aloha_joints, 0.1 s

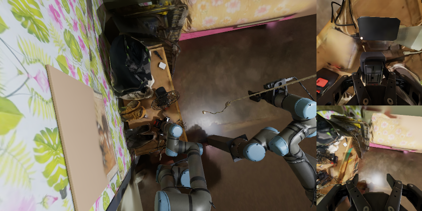R joints -73 -54 -112 -78 82 16, 372 -288 430, 48 -1 -88, -2 -100 0, 88. L joints 62 -93 149 -151 -73 -253, 376 265 33, 18 22 -96, -72 69 2, 68. Camera 390 283 1419, 10 -4 -99, -36 -93 0
[1.079, -1.627, 2.603, -2.630, -1.272, -4.422, 0.78, -1.271, -0.939, -1.950, -1.363, 1.440, 0.280, 1.00]

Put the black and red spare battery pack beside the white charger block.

[1.076, -1.645, 2.596, -2.607, -1.272, -4.426, 0.31, -1.271, -0.939, -1.950, -1.363, 1.440, 0.280, 1.00]
